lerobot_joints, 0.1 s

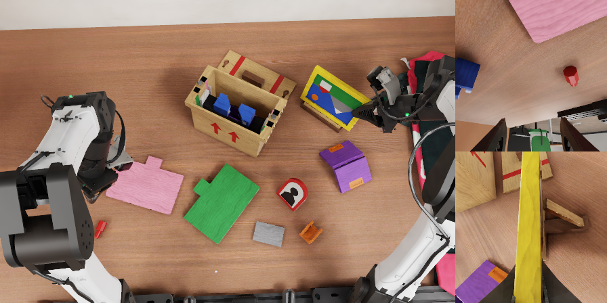R joints -23 123 88 -54 -46 -63, 422 -290 87, 31 66 -68, 71 -64 -30, 12. L joints 3 108 72 -76 -24 43, 249 334 85, -36 37 -86, -70 -71 -2, 46. Camera 24 31 896, 36 -1 -93, -4 -100 0
{"right_j1.pos": -23.0, "right_j2.pos": 122.8, "right_j3.pos": 88.2, "right_j4.pos": -53.7, "right_j5.pos": -46.4, "right_j6.pos": -63.1, "right_grip.pos": 13, "left_j1.pos": 3.4, "left_j2.pos": 108.4, "left_j3.pos": 72.5, "left_j4.pos": -75.6, "left_j5.pos": -23.7, "left_j6.pos": 42.8, "left_grip.pos": 51}

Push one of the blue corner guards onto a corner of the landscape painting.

{"right_j1.pos": -23.8, "right_j2.pos": 112.7, "right_j3.pos": 83.5, "right_j4.pos": -55.1, "right_j5.pos": -46.2, "right_j6.pos": -63.9, "right_grip.pos": 0, "left_j1.pos": 2.8, "left_j2.pos": 109.4, "left_j3.pos": 71.7, "left_j4.pos": -71.5, "left_j5.pos": -30.0, "left_j6.pos": 55.6, "left_grip.pos": 52}
